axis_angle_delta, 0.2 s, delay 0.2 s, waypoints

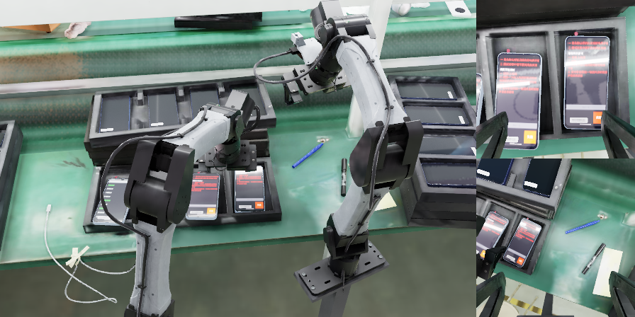R 274 -274 317, 46 2 -89, 0 -100 -2, 98. L 311 -88 131, 35 -16 -92, -42 -91 0, 89. Camera -477 270 991, 65 -32 -69, -44 -90 0

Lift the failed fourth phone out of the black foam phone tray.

left position: 1.1 -5.3 -5.0; rotation: -0.40 -0.71 -0.58 2.3; gripper: 8.9
